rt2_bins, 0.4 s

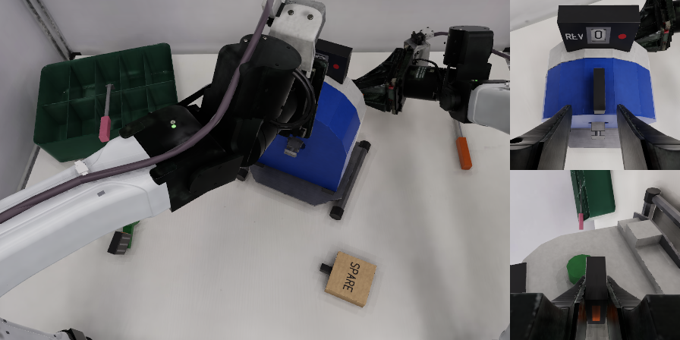R 486 -126 154, 39 88 -26, -10 -24 -97, 16. L 360 -14 289, 86 -37 -37, -39 -92 0, 41. Camera -3 6 703, 50 7 -86, 4 -100 -5

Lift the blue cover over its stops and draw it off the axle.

0 128 128 128 128 128 128 245 129 128 128 127 128 129 135
